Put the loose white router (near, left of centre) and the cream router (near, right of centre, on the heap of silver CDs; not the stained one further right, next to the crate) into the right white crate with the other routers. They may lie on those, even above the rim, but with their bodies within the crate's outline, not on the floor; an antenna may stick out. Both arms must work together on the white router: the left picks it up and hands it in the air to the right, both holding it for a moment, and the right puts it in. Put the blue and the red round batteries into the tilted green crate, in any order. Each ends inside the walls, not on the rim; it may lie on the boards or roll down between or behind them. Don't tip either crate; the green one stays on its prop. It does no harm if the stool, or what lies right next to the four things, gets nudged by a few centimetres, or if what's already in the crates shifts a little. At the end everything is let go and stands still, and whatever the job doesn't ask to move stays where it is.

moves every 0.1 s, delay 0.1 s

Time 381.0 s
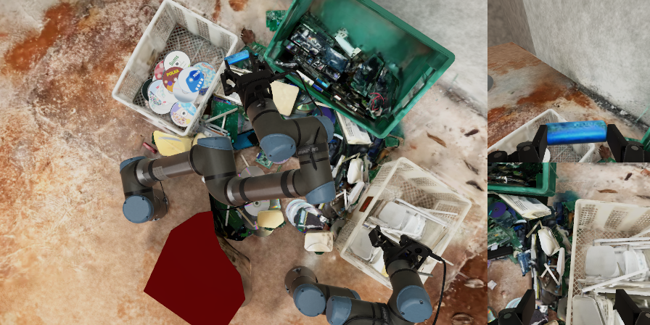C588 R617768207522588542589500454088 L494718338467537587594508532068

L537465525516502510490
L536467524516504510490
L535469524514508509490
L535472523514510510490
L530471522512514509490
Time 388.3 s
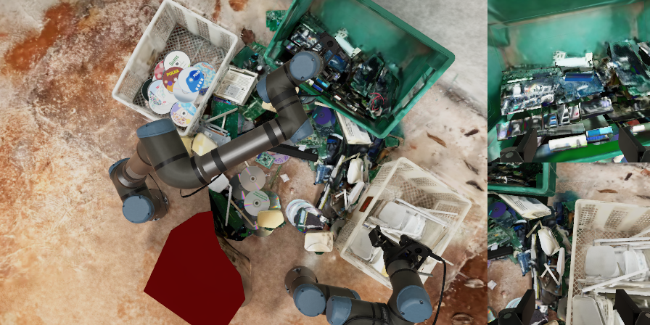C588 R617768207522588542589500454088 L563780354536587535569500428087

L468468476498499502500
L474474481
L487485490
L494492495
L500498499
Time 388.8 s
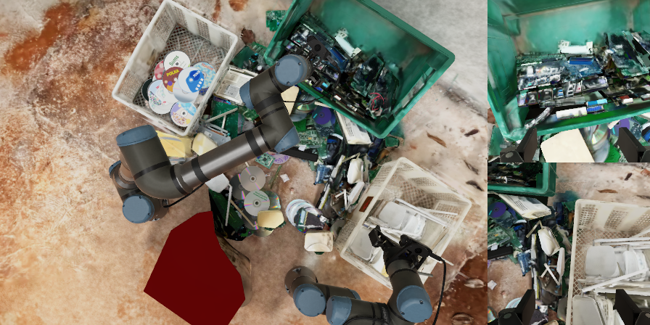C588 R617768207522588542589500454088 L552769346534588533570500428087

L500498499
L500498499
hold
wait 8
L496501501499499501500
L486502504
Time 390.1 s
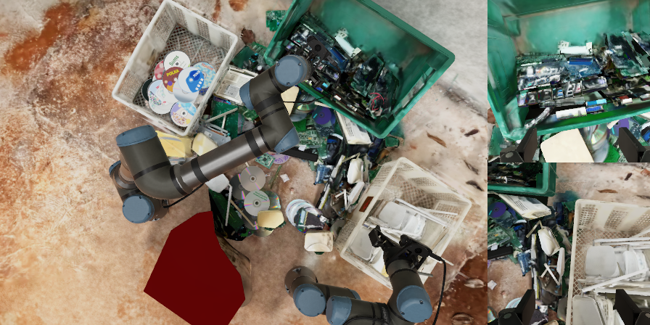C588 R617768207522588542589500454088 L552768346534588533570500428087

L470503507499499503500
L453504510499499503500
L438507511498498505500
L423510510498498505500
L411514507497498506500
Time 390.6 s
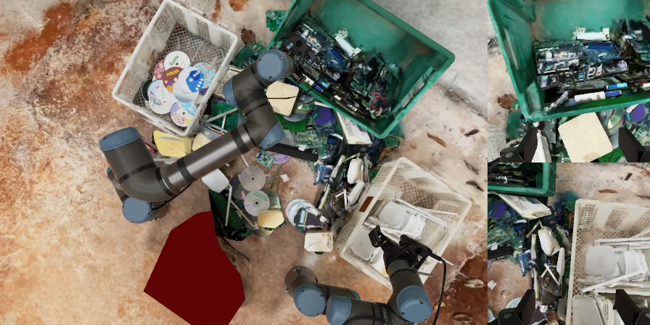C588 R617768207522588542589500454088 L533771349528590532571502430087

L399518502496498506500
L391524497495497507500
L384529489495497507500
L381535480495497507500
L379540470494497507500
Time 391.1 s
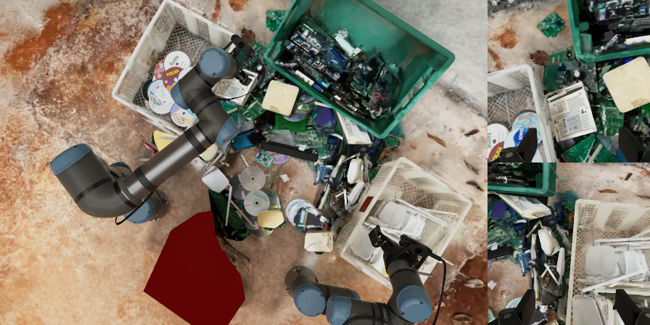C588 R617768207522588542589500454088 L485781348517595527574506433087

L379545461493497506500
L382550453493497506500
L388555446493497505500
L396558440493497505500
L405560436492497504500
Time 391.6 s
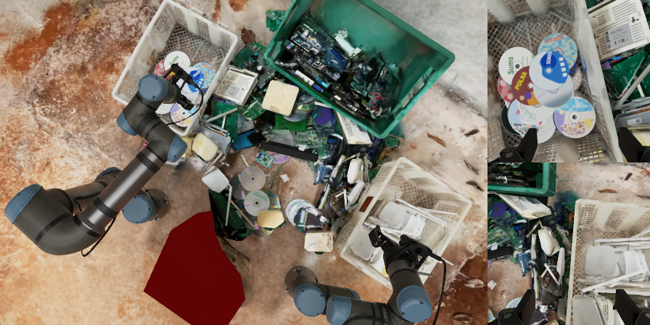C588 R617768207522588542589500454088 L431804327506598517576506436087

L415560435492497503500
L425560435493497502500
L436557438494498502500
L447552443494498502500
L457546450495498501500
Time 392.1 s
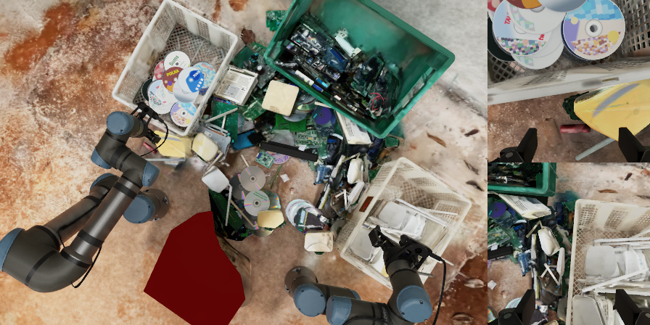C588 R617768207522588542589500454088 L395831298501600506579503439087

L467538458495498500500
L477529469497499500500
L487517482
L494508492
L499502499
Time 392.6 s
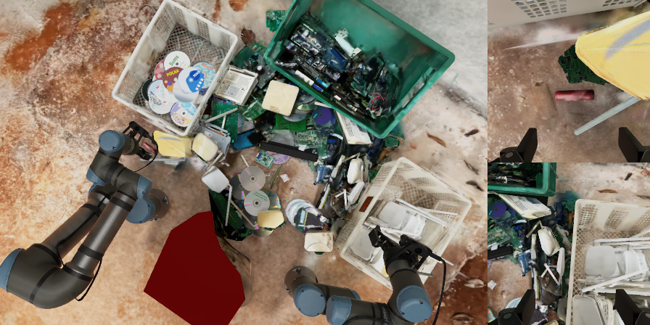C588 R617768207522588542589500454088 L382845283500600500580500440087

hold
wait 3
L500504500
L501508501
L501511501501499499500
L502511502
